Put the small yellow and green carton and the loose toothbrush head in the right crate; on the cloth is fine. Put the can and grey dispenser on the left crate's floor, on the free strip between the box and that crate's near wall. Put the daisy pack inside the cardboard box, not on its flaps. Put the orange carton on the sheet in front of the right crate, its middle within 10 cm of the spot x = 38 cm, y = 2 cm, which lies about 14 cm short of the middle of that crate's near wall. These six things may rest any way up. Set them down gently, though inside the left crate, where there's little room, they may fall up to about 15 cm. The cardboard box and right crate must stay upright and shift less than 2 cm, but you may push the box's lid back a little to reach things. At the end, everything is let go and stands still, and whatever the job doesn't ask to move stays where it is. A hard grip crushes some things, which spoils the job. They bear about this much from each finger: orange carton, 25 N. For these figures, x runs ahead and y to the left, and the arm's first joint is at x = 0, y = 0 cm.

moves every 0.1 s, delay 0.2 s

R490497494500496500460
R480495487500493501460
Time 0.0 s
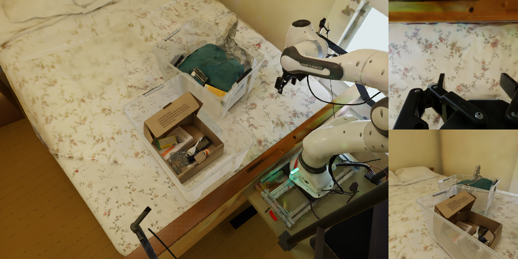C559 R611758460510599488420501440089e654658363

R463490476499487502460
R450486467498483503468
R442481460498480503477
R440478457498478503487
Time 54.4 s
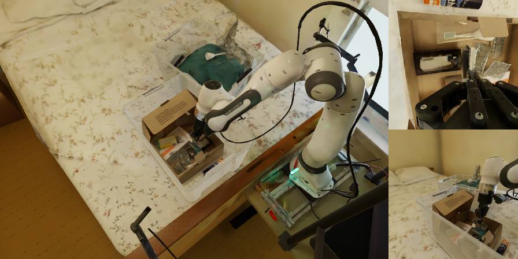C559 R504798414482596481424474440004e605664403

hold
hold
hold
hold
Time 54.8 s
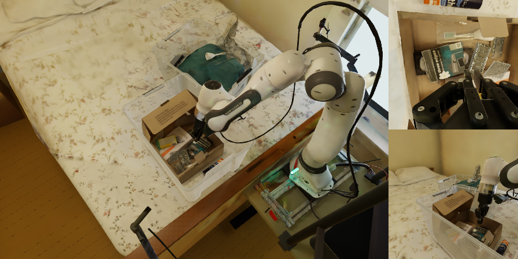C559 R504798414482596481424474440012e605664403

hold
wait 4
R498500499
R498499499
R498499499
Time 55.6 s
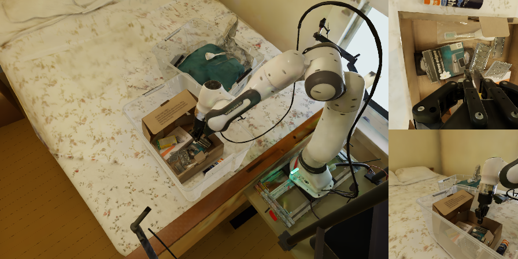C559 R504798414482596481424474440012e605664403

R498499499
R499499499
hold
hold
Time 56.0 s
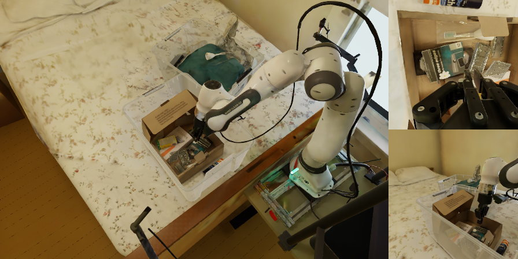C559 R503798414481596481424473440012e605664404

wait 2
R497489496498500498500
R494478492497499496500
R481481476496499494500
R471488462496499492500
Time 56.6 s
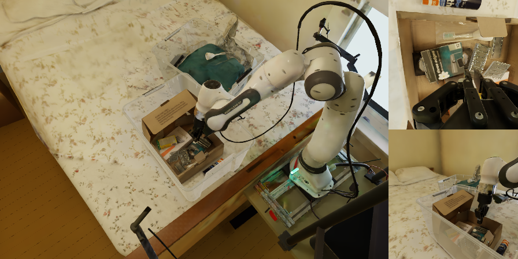C559 R503797413483596479425473440012e604664403

R463501448496499491500
R458514440496499489500
R462531447496499490500
R467543458497500492500
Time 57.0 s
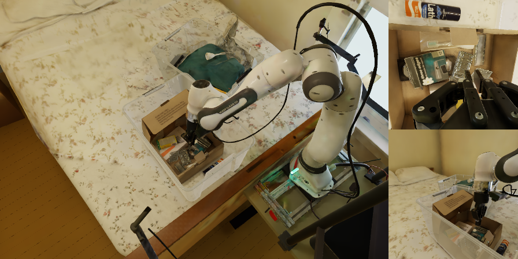C559 R494793400490596473425475439012e600667404

R477555474499501494500
R485562486501501496500
R489564492502502498500
R489564493503502500500
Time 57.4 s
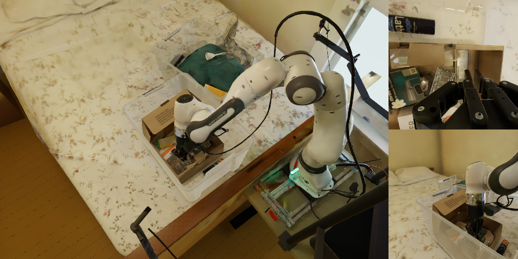C559 R488805387497595468424477439012e588676406

R491546495504502500500
R492528498504502501500
R492512501505502501500
R493503503505502501500
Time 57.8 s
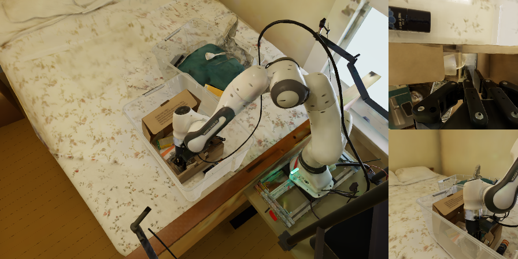C559 R487820384498594466424477440012e581683409

R495500504505501501500
R497501503505501501500
R499502502504501500500
R500501501503501500500
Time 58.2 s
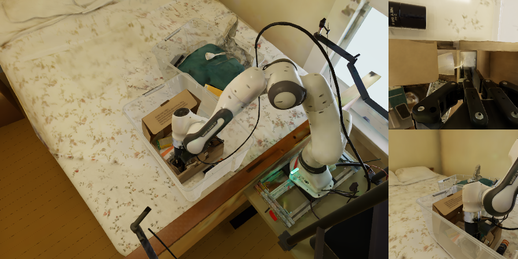C559 R485820385497595468423478440012e579685408

hold
R501499502
R502498502
R502498502
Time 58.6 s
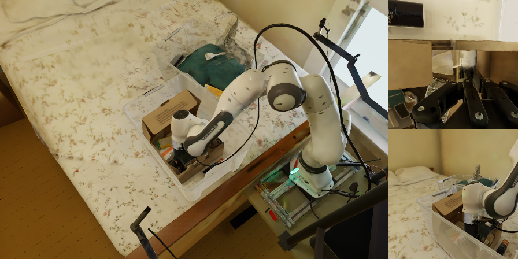C559 R485821385497596470423479440012e579685407

R502498501
R502499500
R503500499
R503500499
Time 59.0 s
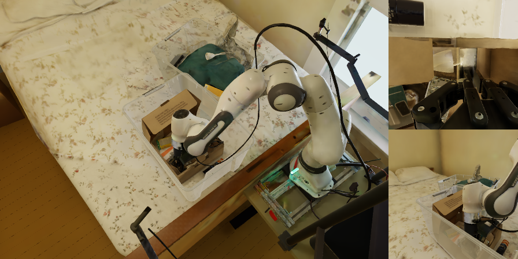C559 R485821386497596471423479440012e579685407

R503500499
R503500499
R503500499
R502500499
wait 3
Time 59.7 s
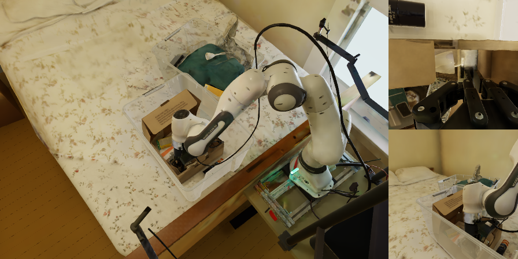C559 R485821385497596471423479440012e579685407

R500499500500500500531
R500499500500500500531
R500500500500500500528
R500500500500500500519
R500500500500500500510
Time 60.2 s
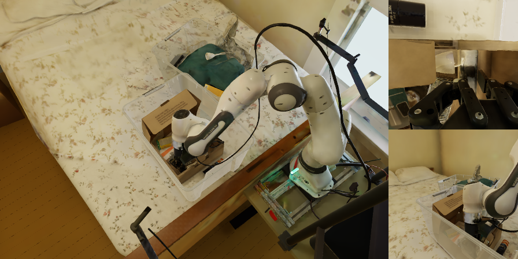C559 R485821385497596471423479440034e579685407

hold
hold
hold
hold
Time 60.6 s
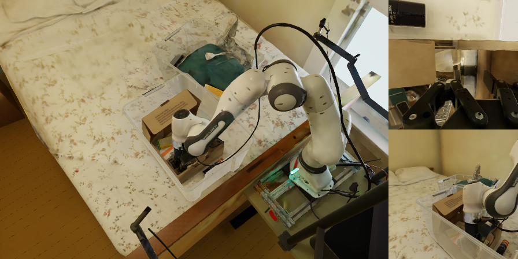C559 R485821385497596471423479440044e579685407

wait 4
R500505500
R501510500
R500514500
R499517500
R499517500
R499516500
R499514500
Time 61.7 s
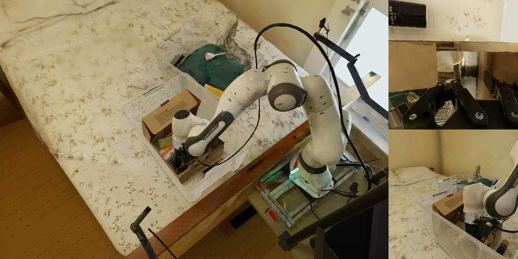C559 R486822385497596471423479440044e579685407

R500513500
R500512500
R500511500
R499509500
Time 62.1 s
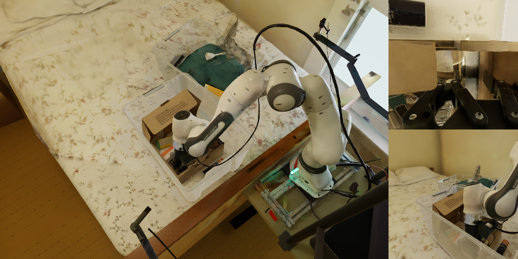C559 R486823385497596471423479440044e578686407

R497503500
R495499500
R495499500
R495499500
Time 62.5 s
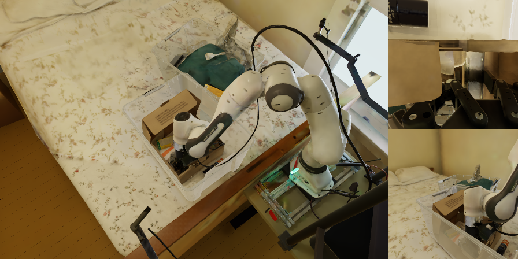C559 R487826385498596471423480440044e578687408

R495499500500499501460
R495499500500499501460
R495499499500499501460
R495499499500499501464
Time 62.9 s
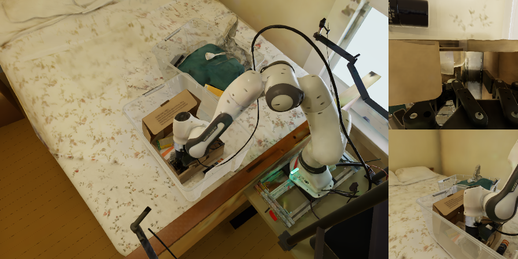C559 R487826385498596471423480440036e578687408

R495499499500499501464
R495499499500499501464
R496499500
R498499500
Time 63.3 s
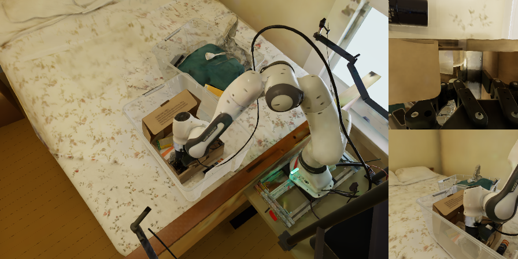C559 R486826385497596471423479439036e577687408

hold
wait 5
R500488502
R499476502
R499463503
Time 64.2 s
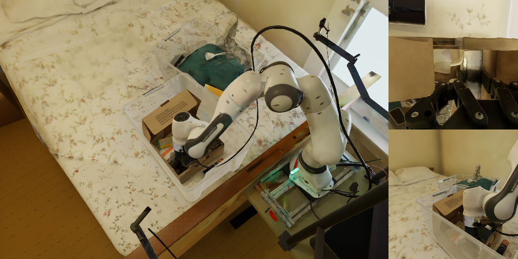C559 R485826385497596471424479439036e578687408

R500452503
R501440506
R501431510500501498490
R505422510503501498490
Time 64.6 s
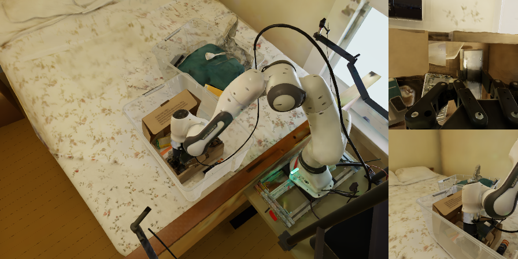C559 R482818386495596472424478438036e580683406

R509416509506500498490
R516429500507493499490
R521444493506485499490
R524464488505479500490
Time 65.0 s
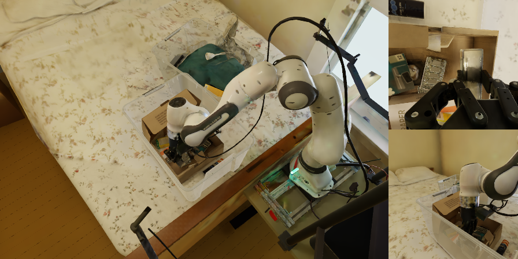C559 R480796390494597476426480436036e587676403

R526480487504476500490
R526490488503474500490
R526494489502473500490
R526495489501473500490
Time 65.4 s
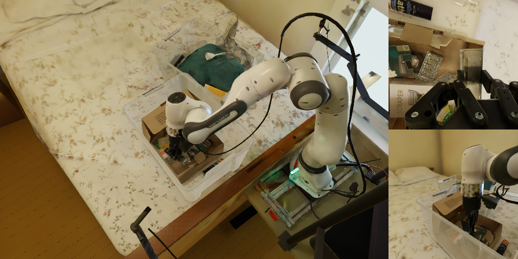C559 R482787385496598479442480421036e592671400

R525494490501473500490
R525494491501473500490
R525493491502473500490
R525494490502472500490
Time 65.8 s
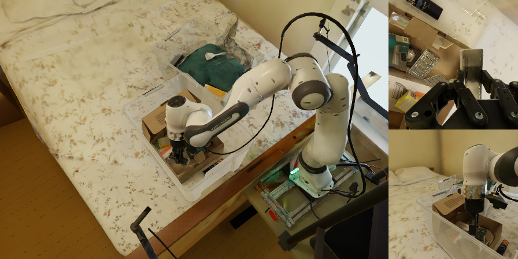C559 R484787381499598478466479408036e592670399

R525494490502472500490
R525494490501472500490
R525494491501473501490
R526495492501473501490
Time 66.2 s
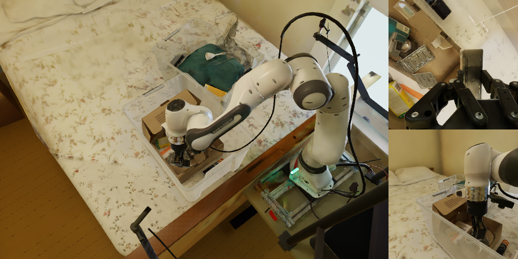C559 R487787376502598479494479402036e593670399

R526496492502473501490
R527498492502473500490
R527500491501472500490
R529507490500472500490
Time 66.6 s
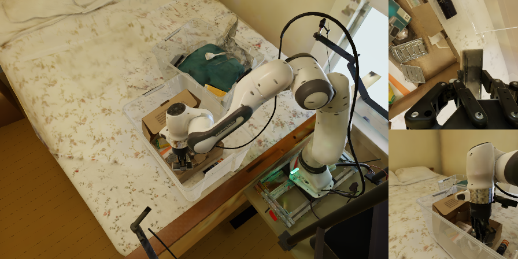C559 R489787372504598479521479404036e593670399

R530513489499473499490
R531527490499477499490
R529538489498480498490
R523546492498487499490
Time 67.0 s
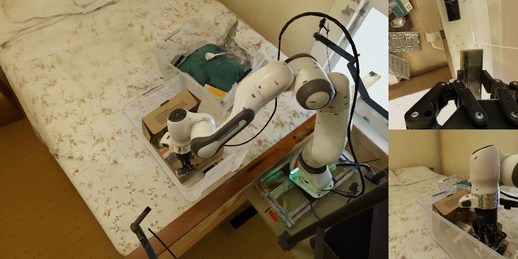C559 R495791368509598480545478414036e592670399

R516550493498493499490
R511536496499496500490
R507521498
R505507500
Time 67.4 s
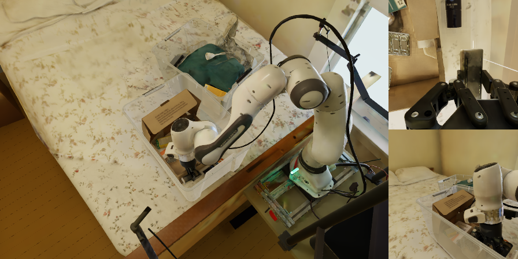C559 R500804366512597479554476419036e589673401

R504499501
R503496502
R504496502
R504496502
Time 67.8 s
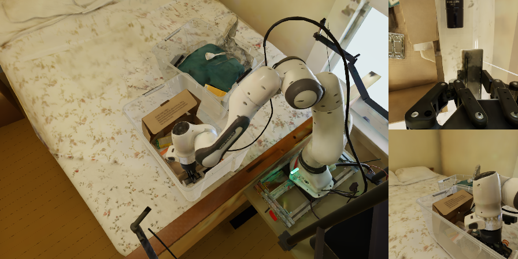C559 R500807365513597478554475420036e587675402

R504496501
R505497501
R505498500
R503499500
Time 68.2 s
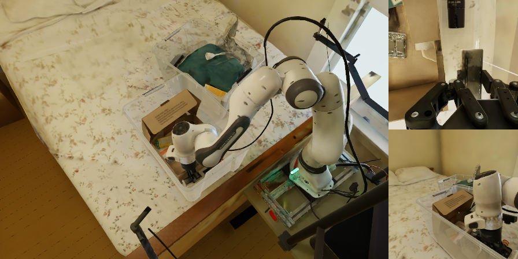C559 R500806366512597479555476420036e587675402

hold
hold
hold
hold
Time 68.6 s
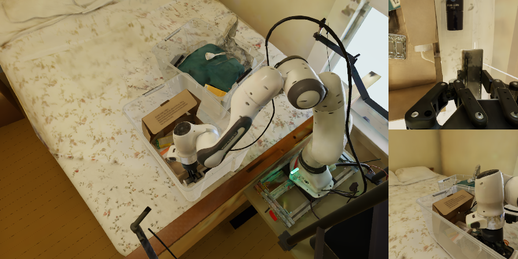C559 R501805366512597480555477420036e588674401

R499501500499501500514
R499501500499501500511
R500501500499501500511
hold
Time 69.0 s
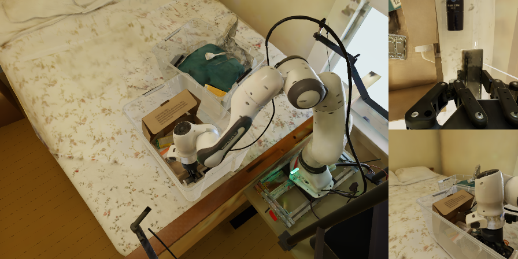C559 R501805366512597480555477420043e588674402

R500501498
R500501498
R500501498
hold
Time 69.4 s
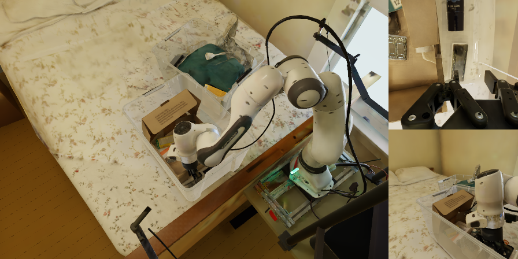C559 R501806366512597480555477420047e589674402

hold
hold
hold
hold
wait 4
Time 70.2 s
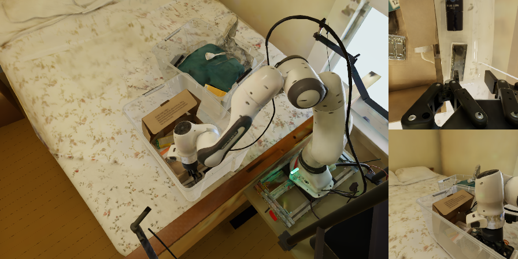C559 R501806366512597479554476420047e589673402

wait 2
R497488502501501501500
R494477503502501502500
R491458508504502504500
R488441512506503506500
R487441529508505510500
R488447544510507513500
R490469560512508515500
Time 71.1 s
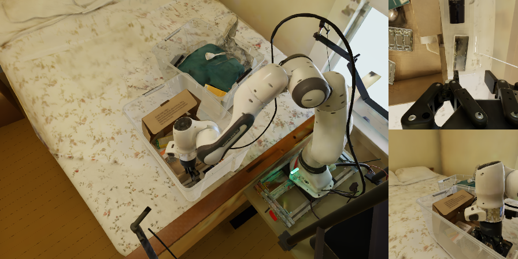C559 R496795368504598481553482417047e593670400

R491490569512509517500
R493510571513509518500
R493522570513509518500
R493531563512509519500
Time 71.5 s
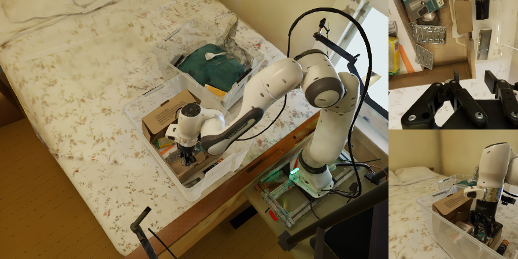C559 R490788386485599491546499411047e600666399

R491537557511508519500
R488542548510507517500
R484544542508506515500
R476540535506504510500
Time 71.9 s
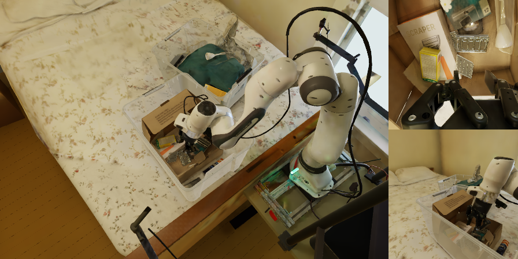C559 R487798406466594505535518408047e597668401

R468534530504502507500
R469520520504500504500
R474510512503499502500
R482503506503498501500
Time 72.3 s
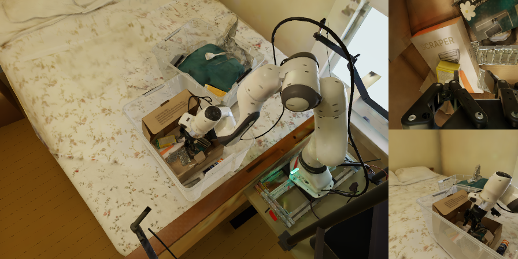C559 R483809416458590510528523407047e588674401

R488499503503498501500
R492498502503498500500
R493499501503498500500
R495500501
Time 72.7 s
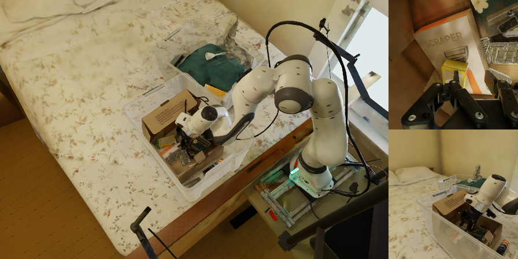C559 R480810417457590511528524407047e585677401

R497501502
R499502502
R500501502
R501501502
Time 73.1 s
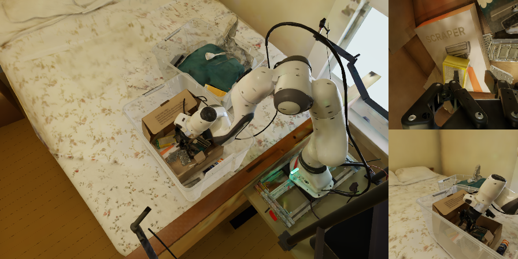C559 R478810417457589511530526408047e584677401

hold
hold
hold
hold
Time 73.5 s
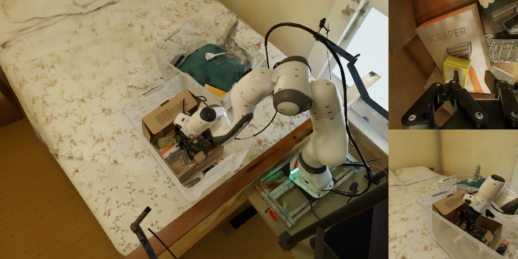C559 R478810417457589512530526408047e584678401

hold
hold
R497500503500500500511
R494501506500500500511
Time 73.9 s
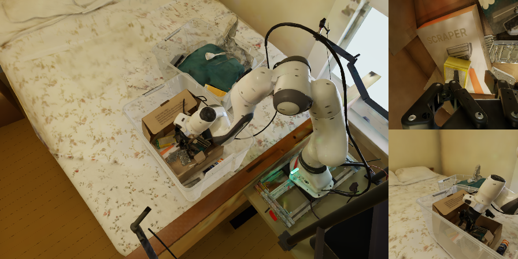C559 R478811418457590512530526408047e584678401

R489503510500500500509
R486506513
R484510513
R483514513
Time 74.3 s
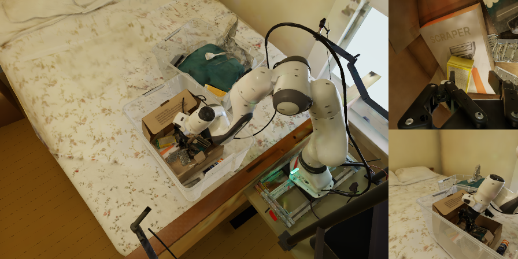C559 R477810419458590513529527408059e583679401

R484519509
R486521506
R490517503
R493511501
